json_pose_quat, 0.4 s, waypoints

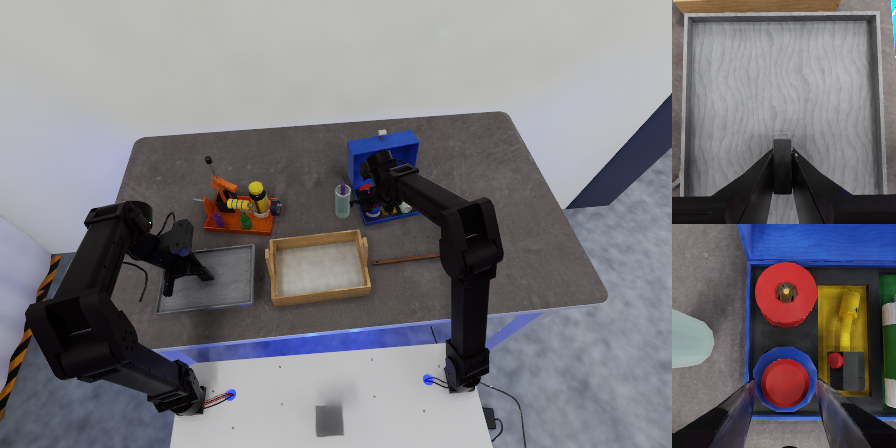R 470 -171 68, 43 7 -90, 17 -98 0, 40. L 263 284 127, 3 -46 -89, -100 -2 -2, 10. Camera -127 -16 881, 55 -4 -83, -8 -100 -1
{"right": {"position": [0.470, -0.171, 0.068], "rotation": [0.018, -0.971, -0.086, -0.222], "gripper": 0.040}, "left": {"position": [0.263, 0.284, 0.127], "rotation": [0.159, 0.694, -0.681, 0.174], "gripper": 0.010}}

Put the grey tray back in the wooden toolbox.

{"right": {"position": [0.453, -0.173, 0.158], "rotation": [0.018, -0.970, -0.084, -0.227]}, "left": {"position": [0.273, 0.208, 0.219], "rotation": [0.162, 0.698, -0.668, 0.202], "gripper": 0.000}}
